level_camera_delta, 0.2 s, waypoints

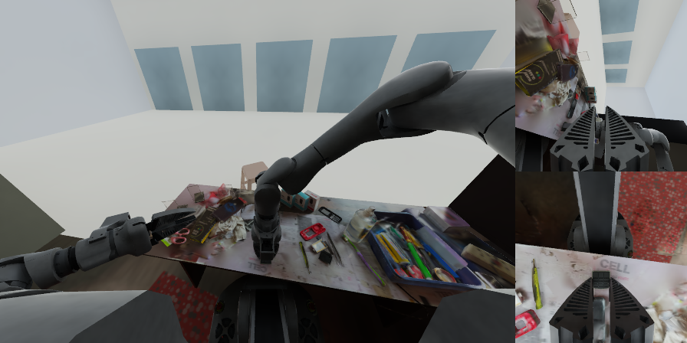R 23 589 307, 0 100 0, -100 0 3, 37. L -226 378 328, 76 17 63, 13 -99 11, 22. Base. Camera 608, -1 54 84, 100 2 0

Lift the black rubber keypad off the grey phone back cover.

R500477500500501500496 L500500500500500500499 B500500500
